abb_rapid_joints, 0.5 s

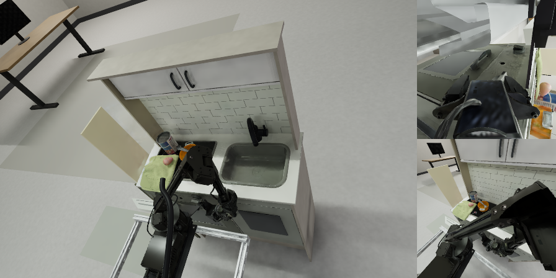R joints -67 46 47 37 59 89, 100 -47 -60, 15 86 -49, 17 46 87, 55. Camera -209 -498 754, 55 46 -70, 27 -89 -37
MoveAbsJ [-66.8,46.2,47.0,36.8,58.8,89.1], vmax, fine, tool0;
g_MoveTo 55.3;

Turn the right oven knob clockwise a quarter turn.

MoveAbsJ [-65.6,49.9,45.4,39.5,56.7,86.7], vmax, fine, tool0;
g_MoveTo 55.6;
